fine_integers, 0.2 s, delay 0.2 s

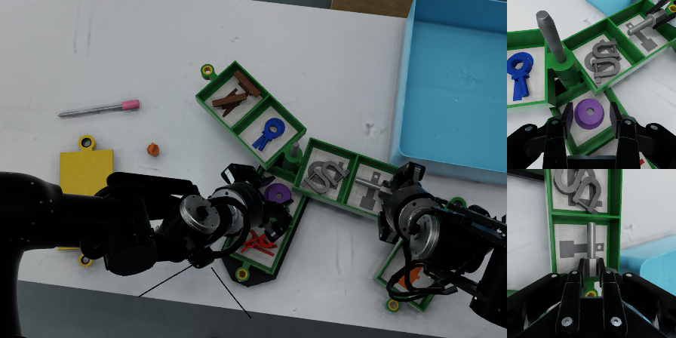R 407 -205 77, 44 10 -89, 89 -22 41, 21. L 383 -19 79, 41 -46 -79, -74 -68 1, 47. Camera 174 -2 1019, 25 3 -97, 11 -99 0
40659,-20523,7742,22210,18185,6036,2079,38311,-1949,7891,25134,-10994,8570,4737

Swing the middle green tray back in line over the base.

40868,-20586,6762,22180,18160,6074,0,38311,-1948,7888,25137,-11007,8570,4738
